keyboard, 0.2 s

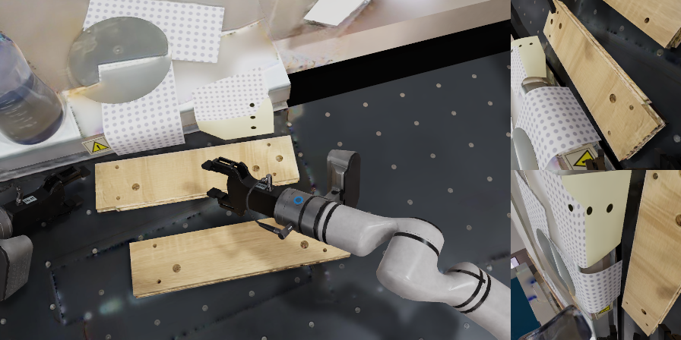R -68 662 264, -80 40 45, 9 82 -56, 49. L -309 716 272, 46 63 62, -37 78 -51, 61. Camera 781, 0 92 39, 100 0 0

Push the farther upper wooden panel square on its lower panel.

L> d4 f4 w2
